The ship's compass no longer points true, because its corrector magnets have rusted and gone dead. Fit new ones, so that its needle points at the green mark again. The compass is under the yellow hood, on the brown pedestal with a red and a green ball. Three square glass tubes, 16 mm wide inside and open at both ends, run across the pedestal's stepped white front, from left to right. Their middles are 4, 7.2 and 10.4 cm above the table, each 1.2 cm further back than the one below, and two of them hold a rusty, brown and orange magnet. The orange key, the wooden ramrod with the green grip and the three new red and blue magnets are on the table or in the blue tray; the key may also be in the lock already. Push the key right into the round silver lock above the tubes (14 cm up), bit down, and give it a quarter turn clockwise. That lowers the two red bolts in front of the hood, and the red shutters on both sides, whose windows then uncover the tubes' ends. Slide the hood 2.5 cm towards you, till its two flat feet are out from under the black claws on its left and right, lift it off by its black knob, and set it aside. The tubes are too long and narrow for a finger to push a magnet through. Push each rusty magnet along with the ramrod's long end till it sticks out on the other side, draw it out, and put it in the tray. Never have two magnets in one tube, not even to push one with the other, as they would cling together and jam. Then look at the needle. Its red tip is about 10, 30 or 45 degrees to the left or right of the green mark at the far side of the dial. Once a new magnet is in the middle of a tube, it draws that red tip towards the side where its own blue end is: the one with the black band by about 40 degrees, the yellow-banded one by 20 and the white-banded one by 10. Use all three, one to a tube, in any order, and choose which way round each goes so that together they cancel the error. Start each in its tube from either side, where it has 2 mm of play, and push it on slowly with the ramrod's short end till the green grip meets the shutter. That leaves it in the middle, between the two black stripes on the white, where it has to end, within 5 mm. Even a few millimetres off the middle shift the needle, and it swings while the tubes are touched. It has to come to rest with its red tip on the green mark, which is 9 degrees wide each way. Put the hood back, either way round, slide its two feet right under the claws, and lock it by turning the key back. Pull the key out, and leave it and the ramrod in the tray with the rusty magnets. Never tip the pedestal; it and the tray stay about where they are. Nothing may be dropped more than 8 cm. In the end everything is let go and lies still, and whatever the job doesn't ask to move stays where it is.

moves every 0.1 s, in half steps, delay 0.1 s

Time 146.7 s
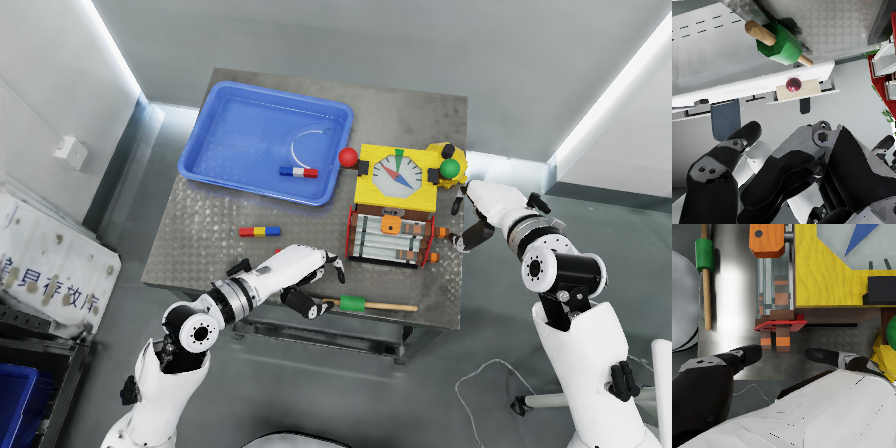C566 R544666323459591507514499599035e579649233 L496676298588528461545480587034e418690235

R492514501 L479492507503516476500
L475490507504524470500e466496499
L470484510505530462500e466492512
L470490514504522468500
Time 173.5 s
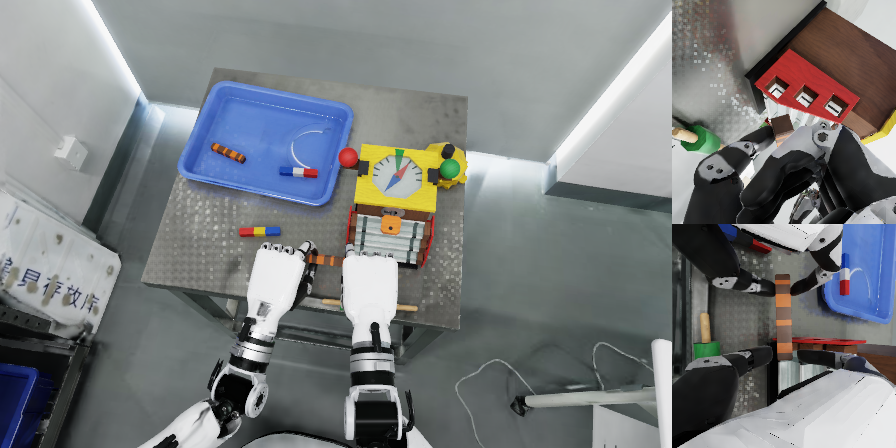C566 R501671306474576560511441580021e549687211 L487678313583541539506425565014e410693222

R567482479492486503500e565484470 L446508569475488505492e515496536
R592500480487478508500 L461504606479490503492e534490561
R599508485490484503500 L469504623480488501492
R583514485490488497500 L475498626484490502492
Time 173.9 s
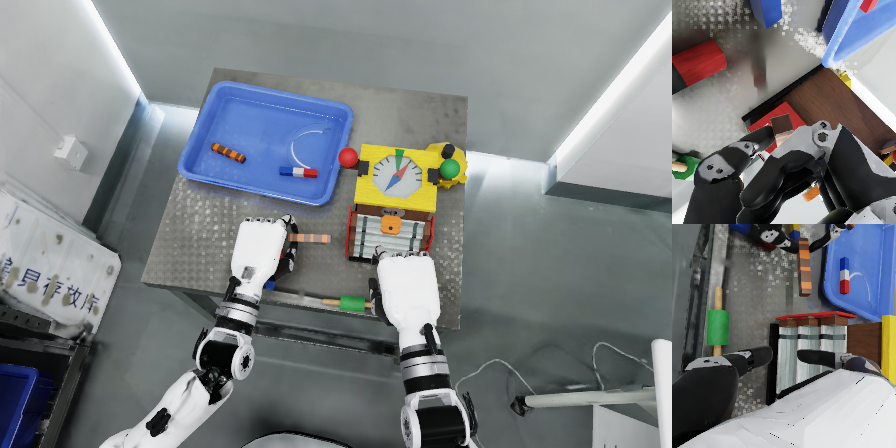C566 R516666302462577552505446584021e562683205 L477682331578551537502440580014e413690233

R571512485490486499500 L475500626484492502492
R572512488490486501500 L469500627481490504492
R593512486486484502500 L463500624477488505492
R613512483483480506500 L461500622475488503492
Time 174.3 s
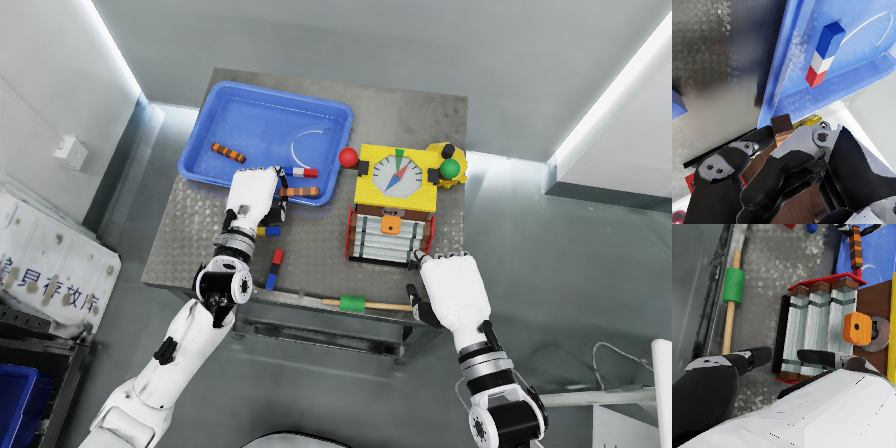C566 R530666300454578542496451587021e575676197 L471685355574559533497453588014e419681251

R601512487486484502500 L459500622475488503492
R574516490488490500500 L457500621475488505492
R535508493494494499500 L461498610477488503492
R516506498 L466494598480490501492
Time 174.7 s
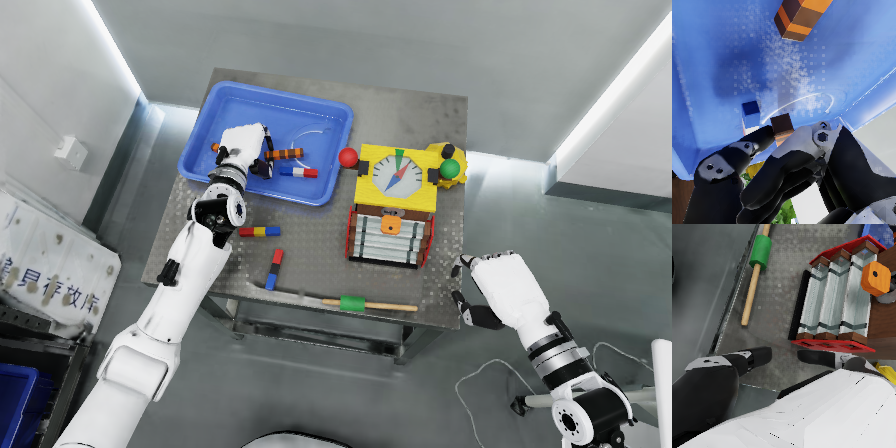C566 R545667298449580532489457589021e583669193 L462688378569566528491470595013e425665269

R500504498 L481514564488494502492
R500504498 L491528537494496501492
L501542510
L502530502
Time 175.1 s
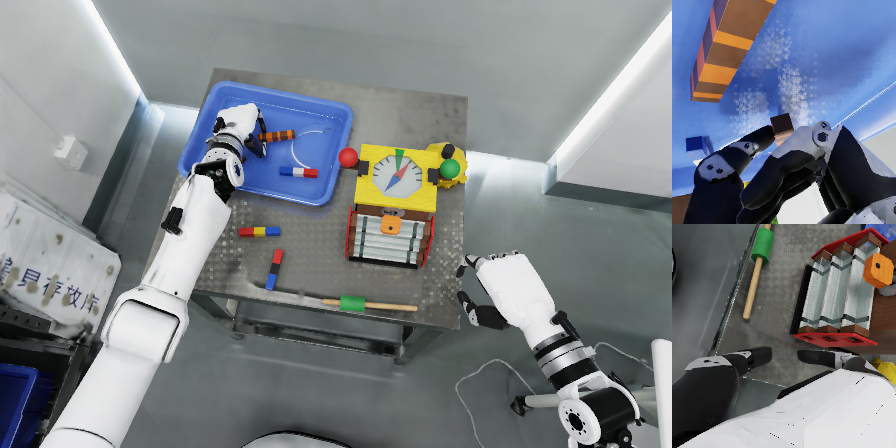C566 R546667298449580532489457590021e583668193 L459694387568569526488476596013e431652277

L504514501500500498517
L502504500500500500517
L502500500500502500512
L502500500500502500505
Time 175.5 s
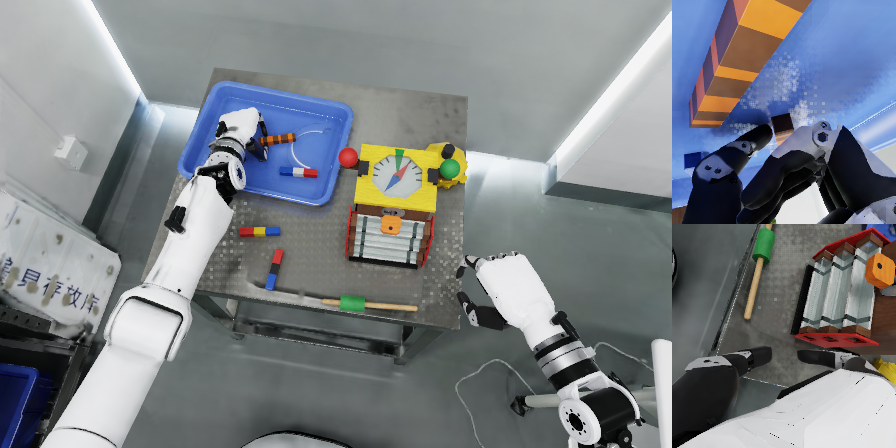C566 R546667298449580532489457590021e583668193 L459696387568569525488476596018e432651277

hold
hold
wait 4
L498468498
L498436498
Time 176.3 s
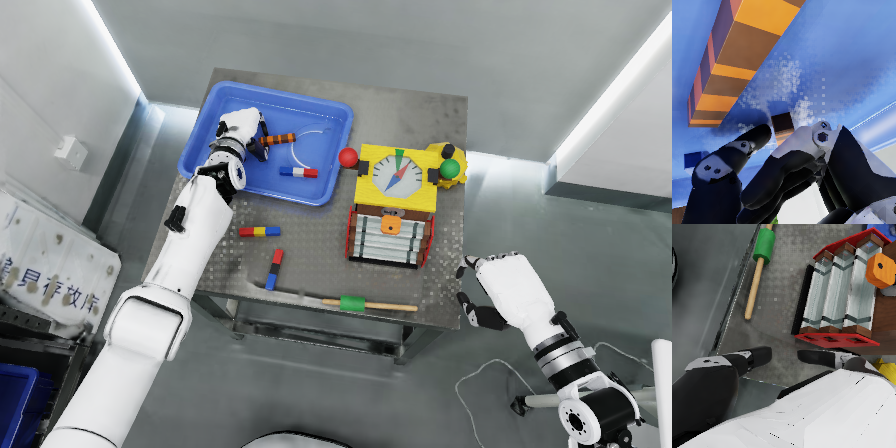C566 R545667298449580532489457590021e583668193 L460694387568569525488477597019e431652277

L497444477498500498500
L494474455494502497500
L490496442492504497500
L488496442494504497500
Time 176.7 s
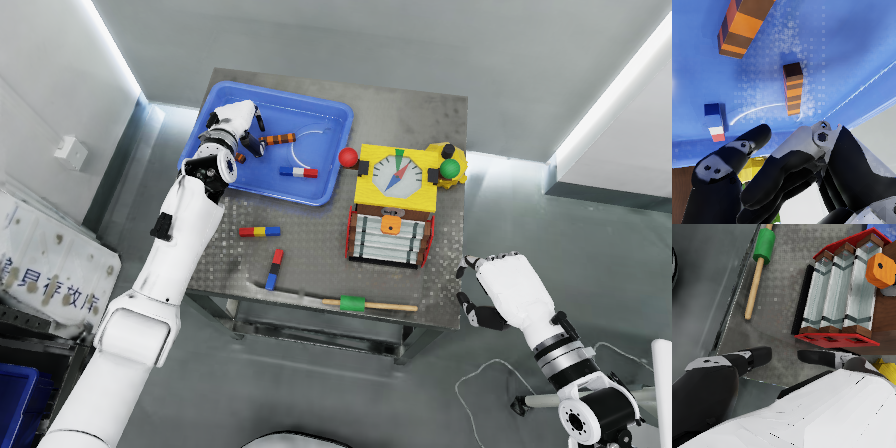C566 R545667298449580532489457590021e583668193 L459685381570568522489480597019e426657275

L488496414491504495500
L485502385485506492500
L482486377485508490500
L482464382487506492500
